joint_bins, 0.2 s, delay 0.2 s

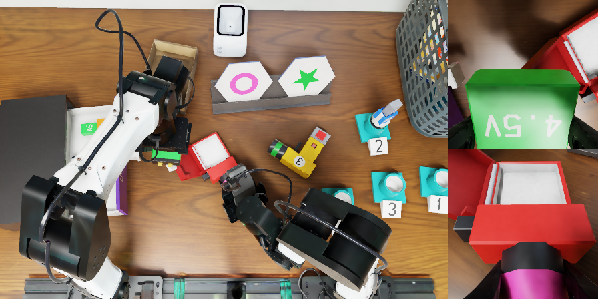R joints 54 113 17 64 21 13, 254 6 14, 75 45 -49, 52 -86 1, 37. L joints -19 102 80 -69 1 -15, 302 146 122, -2 1 -100, -8 -100 0, 62. Camera 26 34 900, 33 -2 -94, 0 -100 2

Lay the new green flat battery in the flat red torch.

128 128 128 128 128 128 0 120 139 135 134 127 91 56
